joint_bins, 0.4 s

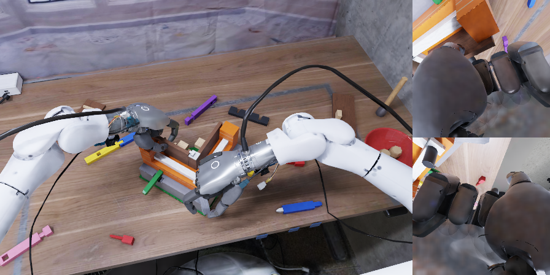R joints -35 -48 -38 -110 -17 40 42, 327 33 153, -27 31 -91, -46 -87 -16, 24, tips -31 -141 247, -30 -175 249, -8 -135 151, 11 -139 143, 32 -146 135. L joints 15 53 50 -92 23 -28 -34, 539 82 147, -12 -25 -96, 79 -61 6, 8, tips -18 158 235, -18 172 236, 0 141 147, 18 144 139, 35 150 128. Camera 48 86 883, 55 -12 -83, -21 -98 0

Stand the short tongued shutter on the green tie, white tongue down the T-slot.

128 128 128 128 128 128 128 66 128 128 128 128 128 128 128 128 128 128 128 128 128 128 128 129 127 129 129 129 128 130 0 128 128 128 128 128 128 128 128 128 128 128 128 128 128 128
